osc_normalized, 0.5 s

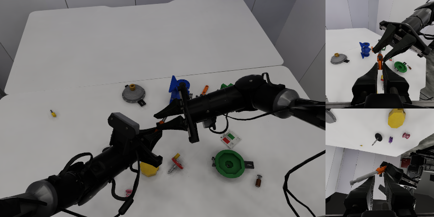R 328 14 217, 3 91 -42, -98 -5 -18, 22. L 313 30 188, 63 -70 -34, -70 -70 16, 9. Camera 14 44 688, 60 -6 -80, -10 -99 0

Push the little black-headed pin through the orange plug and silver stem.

[-0.001, -0.002, -0.003, -0.004, -0.007, -0.001, 0.55, 0.004, 0.001, 0.001, 0.000, 0.000, -0.001, 1.00]
